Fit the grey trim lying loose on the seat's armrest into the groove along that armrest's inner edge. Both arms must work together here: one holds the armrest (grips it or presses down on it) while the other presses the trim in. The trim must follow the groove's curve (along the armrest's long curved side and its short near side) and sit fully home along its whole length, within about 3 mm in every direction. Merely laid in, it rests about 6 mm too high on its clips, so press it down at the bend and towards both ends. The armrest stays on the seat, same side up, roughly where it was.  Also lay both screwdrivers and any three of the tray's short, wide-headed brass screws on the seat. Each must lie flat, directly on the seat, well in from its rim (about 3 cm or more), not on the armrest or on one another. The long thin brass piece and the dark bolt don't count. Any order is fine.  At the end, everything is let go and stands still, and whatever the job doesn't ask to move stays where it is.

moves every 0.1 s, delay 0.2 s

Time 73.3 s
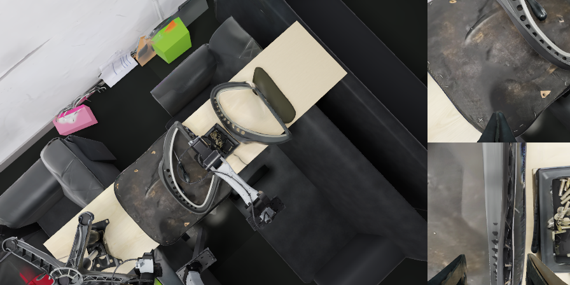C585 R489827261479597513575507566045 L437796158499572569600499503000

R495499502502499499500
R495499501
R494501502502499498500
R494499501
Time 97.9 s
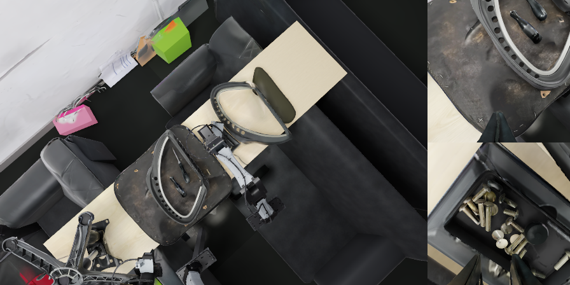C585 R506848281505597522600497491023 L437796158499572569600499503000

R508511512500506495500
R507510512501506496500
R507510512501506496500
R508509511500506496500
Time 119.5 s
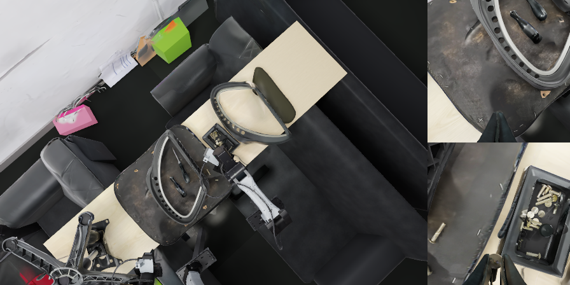C585 R505824255465591524541492591010 L437796158499572569600499503000

R494488462504488508491
R494493458503487508491
R494495448503484508491
R495493461503488508491
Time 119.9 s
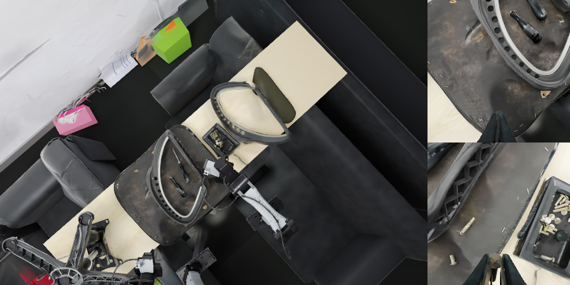C585 R504820246458587524532490594010 L437796158499572569600499503000

R496501462503488507491
R496511460502488506491
R497518452501486505491
R497526463499489503491
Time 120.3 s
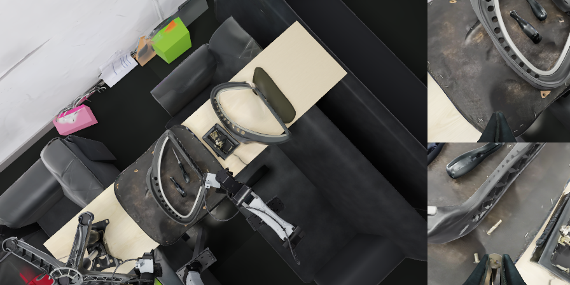C585 R502819233449583521520488597010 L437796158499572569600499503000

R498534474497492500491
R499542481495494496491
R501545485494496494491
R501543487494497494491
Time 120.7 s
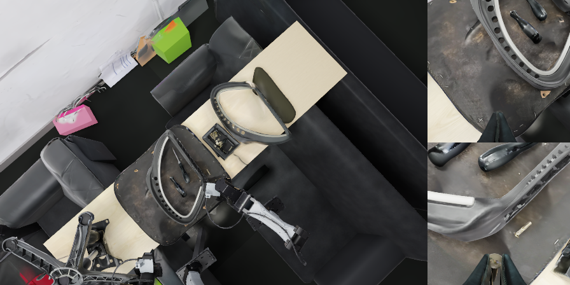C585 R501827224446582517511487599010 L437796158499572569600499503000

R502538489494497495491
R502531489495497496491
R502524489496497497491
R503520489496497497491
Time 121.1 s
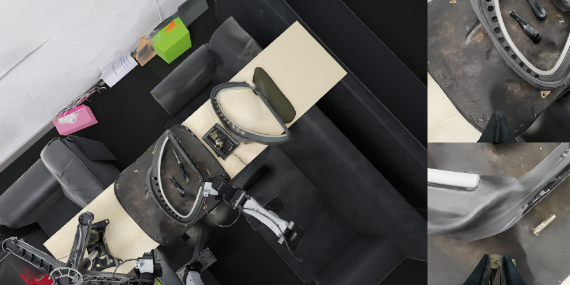C585 R501840223452587512509492599010 L437796158499572569600499503000

R502518490496498498491
R502517489496498498491
R503516489496498497491
R503515489496497497491
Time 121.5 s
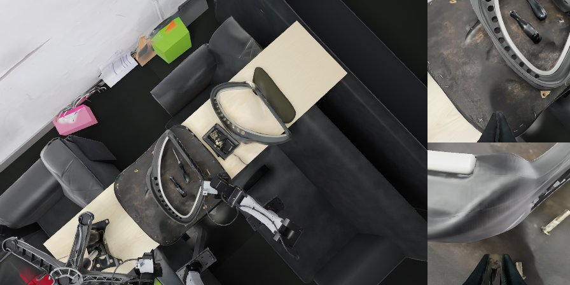C585 R501845223455589510509494599010 L437796158499572569600499503000

R503515489496497498491
R503514489496498498491
R503511489497498499491
R502509490497498499491
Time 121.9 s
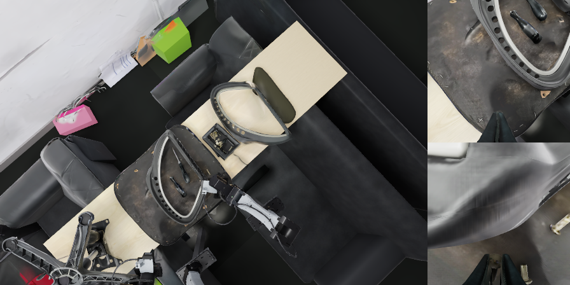C585 R501848223458591507509496600010 L437796158499572569600499503000

R502507490498498500491
R502506490498498500491
R502505490498498501491
R502505490498498501491
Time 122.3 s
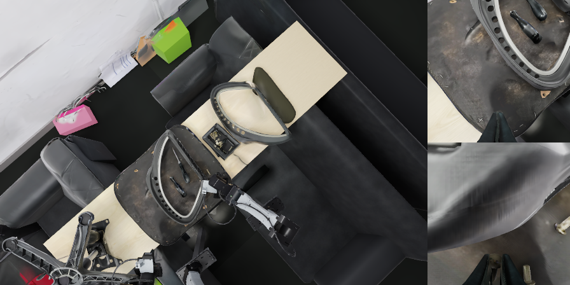C585 R502849222460591507509497600010 L437796158499572569600499503000

R501503492
R499500495
R499498497
R500498499
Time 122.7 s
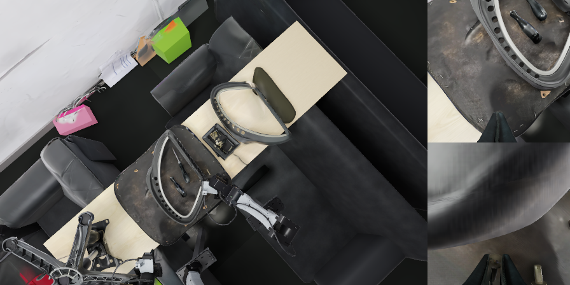C585 R502851220460592504508498600010 L437796158499572569600499503000

R500497500
R499497500
R500499501
hold
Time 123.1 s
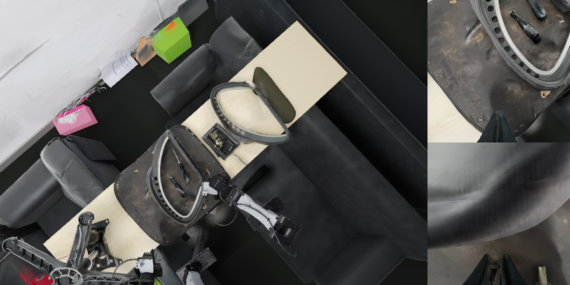C585 R502851220459591504507499600010 L437796158499572569600499503000

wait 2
R500500500500500500514
R500500500500500500512
R500500500500500500509
hold
